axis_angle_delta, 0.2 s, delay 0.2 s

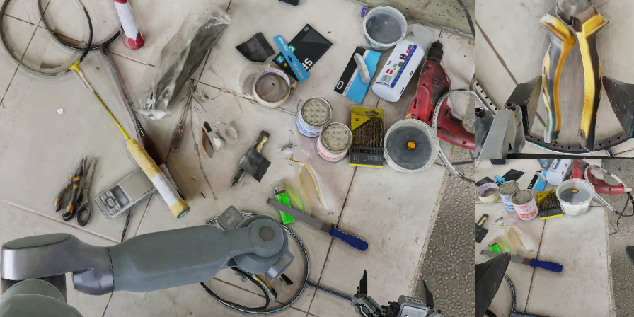R 294 -196 243, 80 15 -58, 16 -99 -3, 101. L 256 40 30, 0 -1 -100, 90 -44 0, 55. Camera 110 28 1452, 23 8 -97, 34 -94 0

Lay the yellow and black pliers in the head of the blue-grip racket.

left position: -0.2 0.1 -0.7; rotation: 0.52 0.16 0.84 0.2; gripper: 7.0
